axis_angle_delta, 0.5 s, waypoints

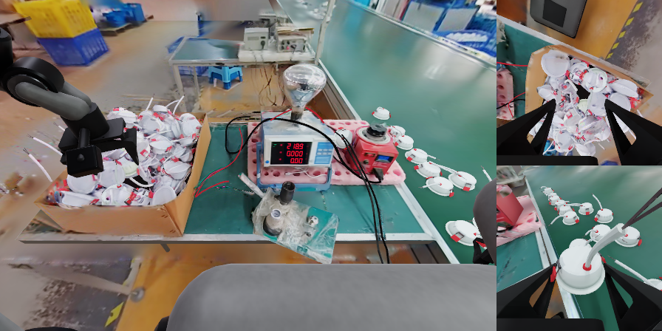R 255 -530 70, 80 -38 -47, -48 -87 -10, 75. L 374 353 240, 0 0 -100, -36 93 0, 81. Base. Camera 64 59 556, 70 0 -72, 0 -100 0

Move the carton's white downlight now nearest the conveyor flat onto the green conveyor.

right position: -2.1 -2.0 -3.3; rotation: -0.02 0.33 -0.95 6.3; gripper: 5.4
left position: -0.5 2.6 -2.2; rotation: -0.12 0.11 0.99 3.0; gripper: 8.1
base: 0.0 0.0 0.0
